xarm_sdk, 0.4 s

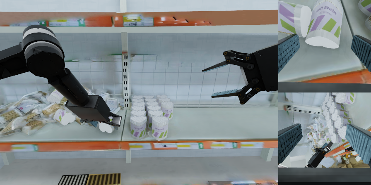R 469 -210 230, 68 61 -41, -23 -36 -91, 70. L 559 127 32, 63 -12 -77, -19 -98 0, 81. Base. Camera 93 0 318, 95 -1 -30, -1 -100 0
right.set_servo_cartesian([468.8, -209.8, 229.7, -114.4, -5.8, -45.2])
right.set_gripper_position(706)
left.set_servo_cartesian([559.1, 127.3, 32.0, -179.8, -40.0, -10.9])
left.set_gripper_position(814)
base.move(0.0, 0.0, 0.0)

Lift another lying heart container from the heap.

right.set_servo_cartesian([469.1, -209.8, 229.7, -114.3, -5.9, -45.3])
right.set_gripper_position(733)
left.set_servo_cartesian([562.5, 126.7, 28.0, -179.8, -40.0, -10.8])
left.set_gripper_position(829)
